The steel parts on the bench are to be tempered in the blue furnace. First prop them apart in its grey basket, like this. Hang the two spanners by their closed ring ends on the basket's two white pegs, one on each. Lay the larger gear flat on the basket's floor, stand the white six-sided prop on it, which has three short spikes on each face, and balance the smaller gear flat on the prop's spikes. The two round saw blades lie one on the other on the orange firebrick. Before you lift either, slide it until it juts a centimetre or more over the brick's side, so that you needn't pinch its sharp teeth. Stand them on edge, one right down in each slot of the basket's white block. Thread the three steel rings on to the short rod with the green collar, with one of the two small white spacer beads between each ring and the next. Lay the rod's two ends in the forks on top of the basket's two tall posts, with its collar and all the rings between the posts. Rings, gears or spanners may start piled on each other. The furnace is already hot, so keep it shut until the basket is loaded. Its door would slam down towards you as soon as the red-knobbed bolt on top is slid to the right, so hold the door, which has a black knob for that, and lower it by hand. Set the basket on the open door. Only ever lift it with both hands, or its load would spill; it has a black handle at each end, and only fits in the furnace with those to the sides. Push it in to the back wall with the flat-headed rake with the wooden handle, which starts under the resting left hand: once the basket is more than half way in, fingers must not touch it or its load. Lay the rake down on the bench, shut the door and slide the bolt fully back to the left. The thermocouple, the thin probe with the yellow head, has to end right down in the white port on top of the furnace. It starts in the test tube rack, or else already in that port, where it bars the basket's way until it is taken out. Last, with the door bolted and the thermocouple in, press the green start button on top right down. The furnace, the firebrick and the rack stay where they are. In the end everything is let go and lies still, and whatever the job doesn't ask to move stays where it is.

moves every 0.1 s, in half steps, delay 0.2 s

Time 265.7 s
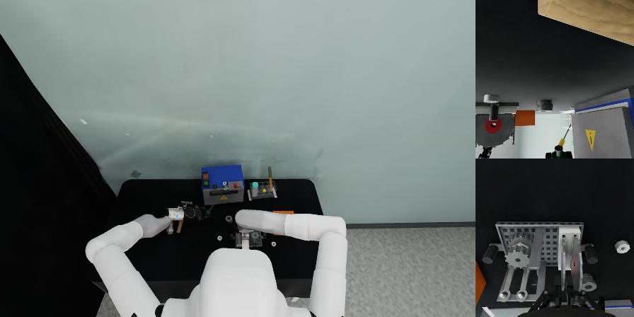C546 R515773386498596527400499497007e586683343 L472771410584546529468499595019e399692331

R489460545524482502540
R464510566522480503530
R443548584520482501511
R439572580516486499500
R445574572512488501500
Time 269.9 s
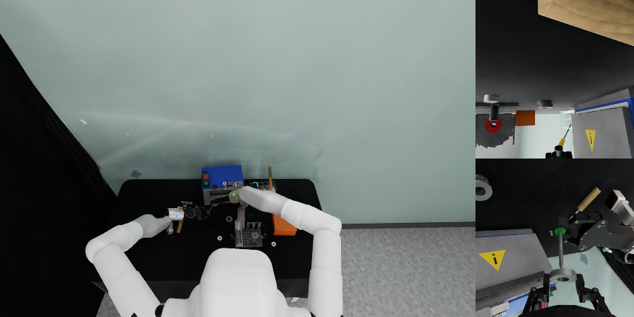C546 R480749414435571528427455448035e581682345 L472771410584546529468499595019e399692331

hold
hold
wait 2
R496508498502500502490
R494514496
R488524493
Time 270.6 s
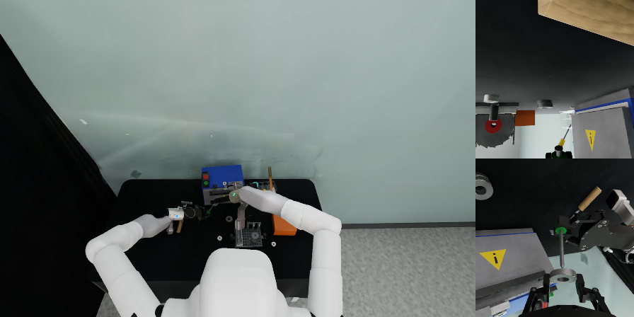C546 R480749415436571529427455448035e580682345 L472771410584546529468499595019e399692331

R486530493
R481536491
R481538491
R481538491
R481538491
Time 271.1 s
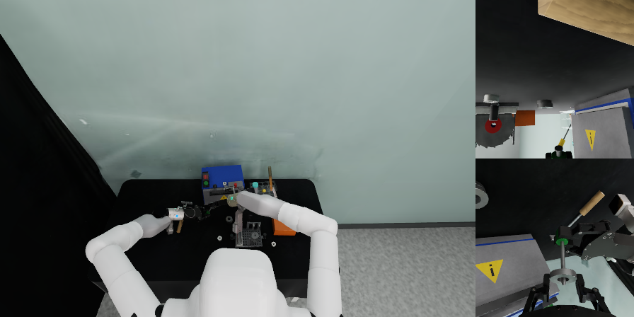C546 R477756414435570530427455448035e578686345 L472771410584546529468499595019e399692331

R481538491
R479538491
R488524495
R496508496
R500500500502500500514
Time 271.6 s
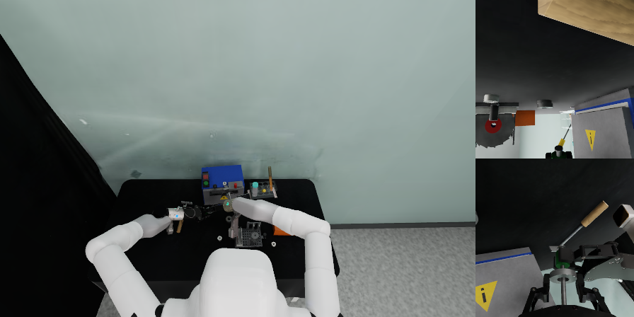C546 R473764412435570530427455448035e574690346 L472771410584546529468499595019e399692331

R500500500502500500510
R500500500500500500508
hold
hold
hold
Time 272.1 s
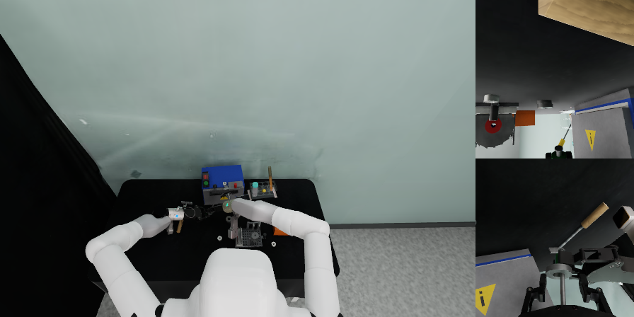C546 R473765412435570530427455448044e574691346 L472771410584546529468499595019e399692331

hold
R512472503
R527446508
R539420519
R541410519
R535474484501502484500
R529542446502502466500
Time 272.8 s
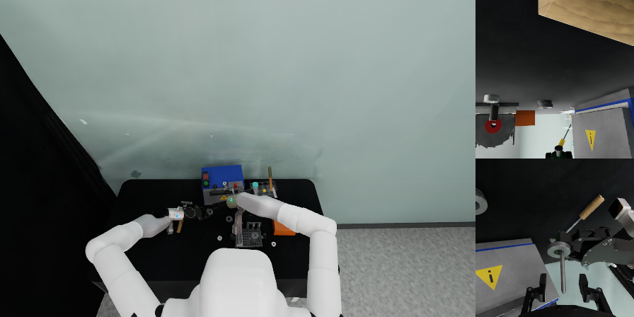C546 R477757413435570529428455448044e578686345 L472771410584546529468499595019e399692331

R514590413497500458489
R512598411497500456489e472520506
R508602409497500456492e460530509
R506602409497500460500
R505582427498500468500
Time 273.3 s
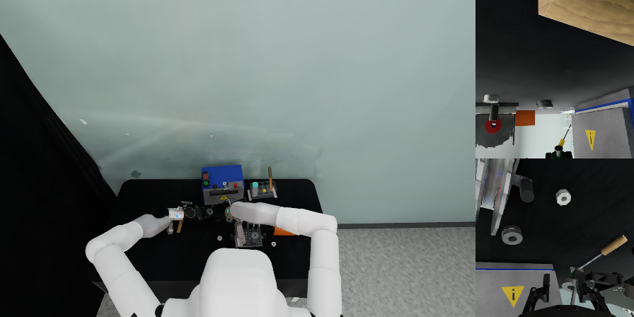C546 R486768399463587531415481450035e578684345 L472771410584546529468499595019e399692331

R504566444496500476500
R502534474499500488500
R499512490
hold
hold
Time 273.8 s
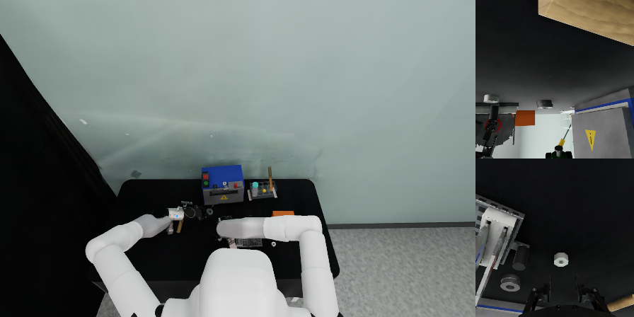C546 R487784386482594530413499451034e569689346 L472771410584546529468499595019e399692331

hold
R498526504
R495552508
R496556504
R498544502
R498522502
R500508500e500518496
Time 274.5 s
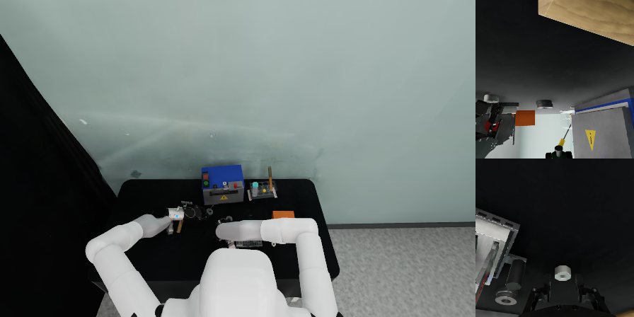C546 R486791387482594530413499451034e566693346 L472771410584546529468499595019e399692331

R498500500500500500467e502512498
R500502498500502500467
R500502500500502500479
R498500498500500500480
R498500498500500500480
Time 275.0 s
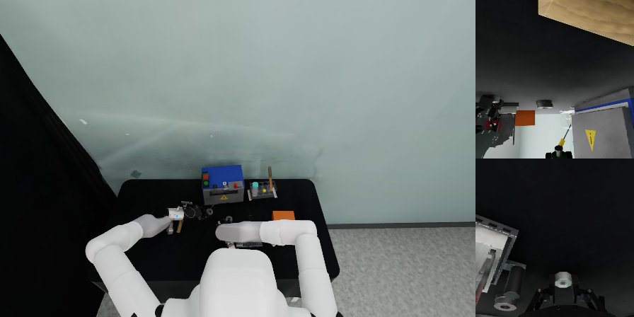C546 R486794388483594530413500451021e566696346 L472771410584546529468499595019e399692331

R500478500
R500456500
R507428516499498510490
R514414525495496518490
R521398545494498526490
R515388551494496530490e571470487
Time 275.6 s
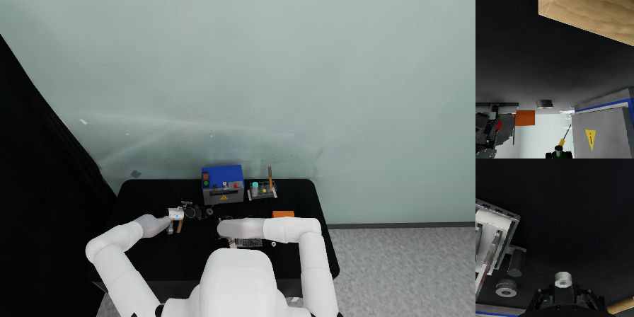C546 R487784388478594528414494450021e570692346 L472771410584546529468499595019e399692331

R510386563494498530490e555478488
R500390568492498533490
R493398579494498530490
R489408583496498526490
R475438576497500518490
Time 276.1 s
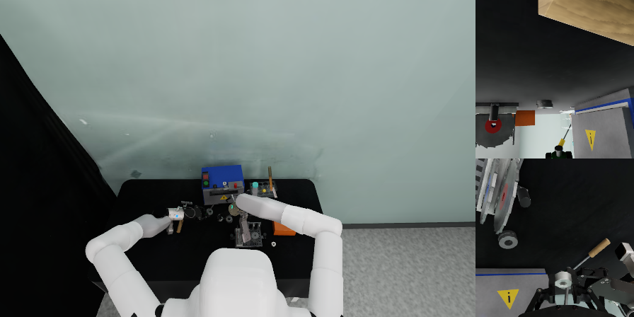C546 R488758400452586518421467448021e582685344 L472771410584546529468499595019e399692331

R466464568499500512490
R468496536498500506490
R479518515
R490518503
R498508502
